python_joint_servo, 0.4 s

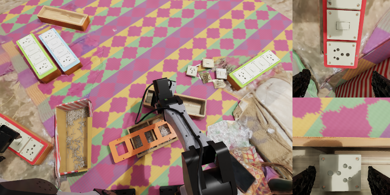R joints 10 104 64 -26 12 25, 406 -111 42, 43 -14 -89, -29 -96 1, 72. L joints 57 113 110 -78 1 -2, 220 490 162, 8 11 -99, 86 -52 1, 84. Camera 145 -1 764, 36 -3 -93, -7 -100 0
right.servo_j([0.181, 1.811, 1.117, -0.452, 0.212, 0.429])
right.gripper.move(0.072)
left.servo_j([0.990, 1.972, 1.912, -1.368, 0.010, -0.040])
left.gripper.move(0.084)

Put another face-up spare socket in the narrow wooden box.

right.servo_j([0.136, 1.767, 1.365, -0.734, 0.197, 0.386])
right.gripper.move(0.073)
